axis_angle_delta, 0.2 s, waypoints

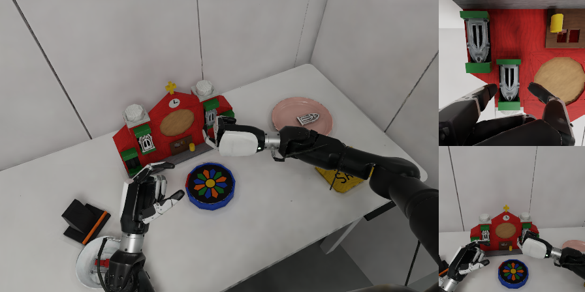R 600 -111 134, 99 1 -17, -1 100 0, 45, tips -10 117 178, -8 184 179, -9 118 108, -35 125 113, -59 129 105. L 430 72 229, -26 -87 41, 90 -7 43, 47, tips 9 115 182, 9 184 180, 12 122 112, 39 125 116, 64 129 106. Camera 92 140 789, 53 -28 -80, -46 -89 0

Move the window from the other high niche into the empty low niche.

right position: -0.9 -0.2 0.0; rotation: -0.72 -0.44 -0.54 0.2; gripper: 5.3; thumb: 0.0 0.0 0.0; index: 0.0 0.0 0.0
left position: 0.0 0.0 0.0; gripper: 5.3; thumb: 0.0 0.0 0.0; index: 0.0 0.0 0.0
